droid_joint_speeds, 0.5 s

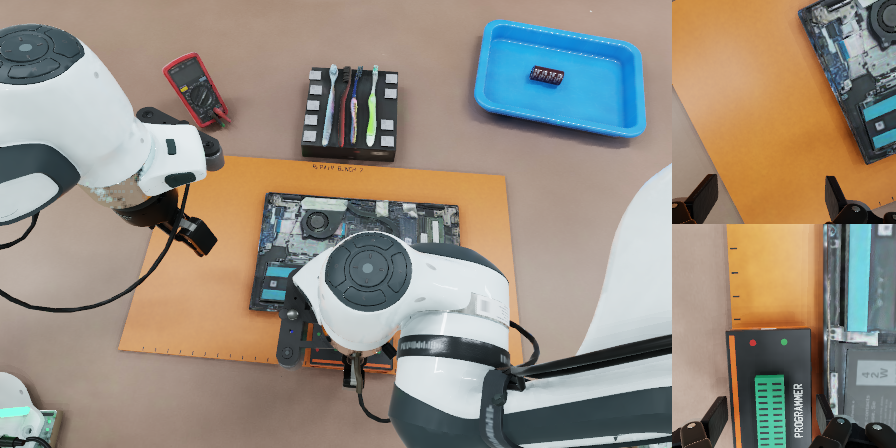R joints 72 22 4 -132 -5 154 -5, 114 -18 26, 0 0 -100, 100 -6 0, 76. L joints -67 -14 19 -160 10 147 -29, 248 245 122, 1 0 -100, -47 -88 0, 87. Camera -8 8 709, 43 1 -90, 2 -100 0

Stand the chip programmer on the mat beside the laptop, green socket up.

[-0.01, -0.19, 0.02, -0.02, 0.04, -0.17, -0.03, 0.17, 0.00, 0.00, 0.00, 0.00, 0.00, 0.00, 0.00, 0.00]
